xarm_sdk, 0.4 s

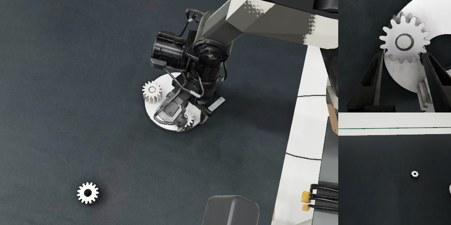R 293 29 18, 4 19 -98, 87 -49 -6, 45. Camera 258 347 808, 10 -36 -93, -96 -27 0
arm.set_servo_cartesian([292.7, 29.3, 18.4, -176.2, -10.7, 59.6])
arm.set_gripper_position(404)

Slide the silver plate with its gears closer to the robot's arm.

arm.set_servo_cartesian([306.2, 29.9, 16.9, -179.8, -13.1, 60.7])
arm.set_gripper_position(8)
